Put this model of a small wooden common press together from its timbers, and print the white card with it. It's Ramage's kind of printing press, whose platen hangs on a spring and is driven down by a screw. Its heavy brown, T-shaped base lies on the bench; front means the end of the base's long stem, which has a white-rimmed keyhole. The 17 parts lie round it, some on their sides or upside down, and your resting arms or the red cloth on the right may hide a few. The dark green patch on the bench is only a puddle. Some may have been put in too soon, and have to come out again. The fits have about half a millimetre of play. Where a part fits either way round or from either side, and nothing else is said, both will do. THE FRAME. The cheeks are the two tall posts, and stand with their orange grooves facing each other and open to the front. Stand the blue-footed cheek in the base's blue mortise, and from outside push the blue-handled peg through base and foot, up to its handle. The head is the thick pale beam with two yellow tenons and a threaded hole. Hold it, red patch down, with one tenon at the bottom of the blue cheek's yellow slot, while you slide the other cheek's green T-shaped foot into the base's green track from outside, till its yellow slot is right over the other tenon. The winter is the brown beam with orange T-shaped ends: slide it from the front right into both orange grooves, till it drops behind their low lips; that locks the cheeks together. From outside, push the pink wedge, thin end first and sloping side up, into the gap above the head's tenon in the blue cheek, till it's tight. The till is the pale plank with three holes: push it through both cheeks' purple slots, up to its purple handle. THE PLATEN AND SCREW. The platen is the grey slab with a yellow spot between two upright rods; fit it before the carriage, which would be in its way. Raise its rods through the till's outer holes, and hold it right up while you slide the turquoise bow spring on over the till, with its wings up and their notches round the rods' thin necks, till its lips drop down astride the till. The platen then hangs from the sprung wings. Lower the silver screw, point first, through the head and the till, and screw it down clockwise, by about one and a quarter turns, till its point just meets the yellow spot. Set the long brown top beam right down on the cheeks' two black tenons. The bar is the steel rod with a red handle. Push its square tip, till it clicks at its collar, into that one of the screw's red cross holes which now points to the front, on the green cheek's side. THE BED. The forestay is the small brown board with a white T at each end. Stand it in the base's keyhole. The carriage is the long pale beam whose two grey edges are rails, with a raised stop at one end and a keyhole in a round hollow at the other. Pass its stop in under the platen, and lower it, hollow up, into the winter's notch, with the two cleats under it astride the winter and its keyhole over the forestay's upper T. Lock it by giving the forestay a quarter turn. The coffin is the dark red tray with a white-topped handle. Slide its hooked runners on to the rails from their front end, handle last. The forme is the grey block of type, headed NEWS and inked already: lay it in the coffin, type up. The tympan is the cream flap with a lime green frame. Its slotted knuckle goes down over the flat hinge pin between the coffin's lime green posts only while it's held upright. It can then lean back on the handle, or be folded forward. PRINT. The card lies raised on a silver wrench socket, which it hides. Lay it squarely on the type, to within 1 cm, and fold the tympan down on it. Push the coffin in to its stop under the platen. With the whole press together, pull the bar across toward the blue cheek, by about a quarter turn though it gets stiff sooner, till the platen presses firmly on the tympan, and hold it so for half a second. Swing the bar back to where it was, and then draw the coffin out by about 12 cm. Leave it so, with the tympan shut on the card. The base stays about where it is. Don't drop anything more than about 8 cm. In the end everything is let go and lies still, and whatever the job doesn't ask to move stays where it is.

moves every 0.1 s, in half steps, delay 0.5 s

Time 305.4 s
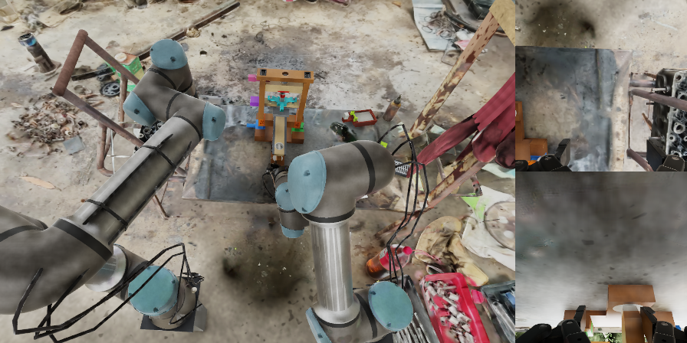C557 R532745419505558581400500506060 L453682410501598520400501503082

R506498502500494506500
R506498502500494506500
R504496502500496504500
R504496502
R502496502
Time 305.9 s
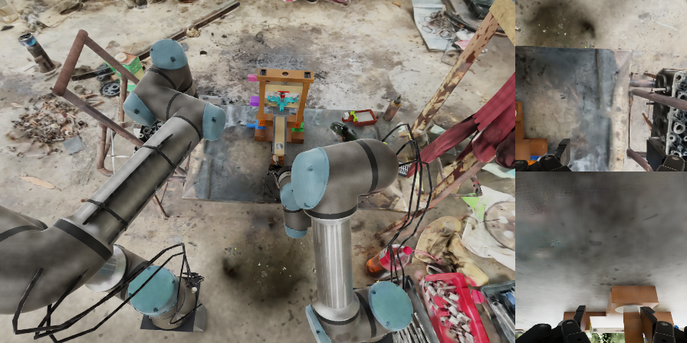C557 R533746419501558581400498503060 L453682410501598520400501503082

R500496502
R500496502
R500496500
hold
hold
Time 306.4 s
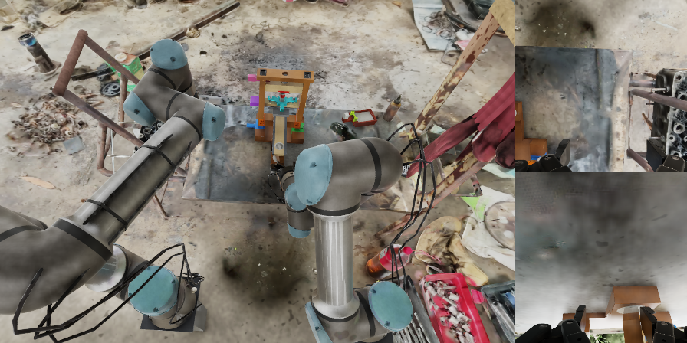C557 R534746419498559581400495501060 L453682410501598520400501503082

hold
hold
hold
R506502502500494504500
R512502505500488508500
R518504509499482512500
